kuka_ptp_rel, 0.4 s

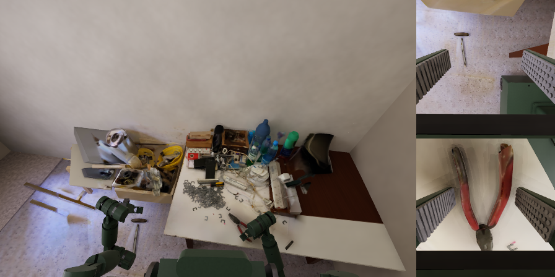R joints 112 -113 60 105 -8 -125 -10, 330 -217 16, 13 12 -98, -64 77 1, 77. L joints -110 -87 109 -139 -7 141 -24, 394 430 121, 30 -1 -95, 0 -100 2, 85. Camera -40 20 1185, 69 0 -72, 2 -100 2

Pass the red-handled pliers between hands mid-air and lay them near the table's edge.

R: PTP_REL {A1 -0.03, A2 0.53, A3 -0.26, A4 0.08, A5 0.67, A6 0.20, A7 0.41}
R: GRIP(40.1)
